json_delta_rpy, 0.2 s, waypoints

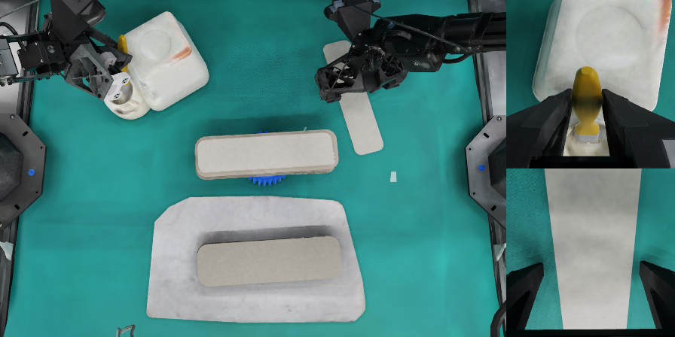R 157 -181 13, 0 0 -100, 26 -97 0, 70. L 176 220 134, 43 -48 -76, -72 -69 3, 20. Camera -153 3 811, 20 0 -98, 1 -100 0

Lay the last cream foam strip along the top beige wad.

{"right": {"grip": 1.00}, "left": {"position": {"x": 0.1, "y": -0.3, "z": 2.1}, "rotation": {"roll": -0.2, "pitch": 0.0, "yaw": -0.1}, "grip": 0.16}}
